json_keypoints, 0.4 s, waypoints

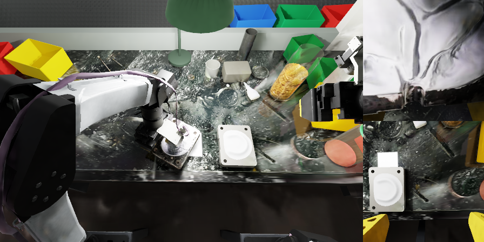R 272 -288 260, 43 0 -90, 0 -100 0, 75. L 318 101 28, -4 5 -100, -89 44 6, 76. Camera 70 8 559, 50 1 -87, 1 -100 -1
{"right": {"points": [219.9, -287.8, 367.7, 272.0, -240.5, 259.6, 272.1, -335.4, 259.8]}, "left": {"points": [323.1, 95.3, 147.6, 275.1, 122.1, 30.6, 360.9, 79.7, 25.0]}}

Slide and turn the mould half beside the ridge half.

{"right": {"points": [219.9, -287.5, 367.9, 271.7, -240.0, 259.4, 271.2, -336.4, 259.7]}, "left": {"points": [310.2, 83.2, 152.9, 262.3, 95.8, 33.5, 355.9, 73.0, 32.4]}}
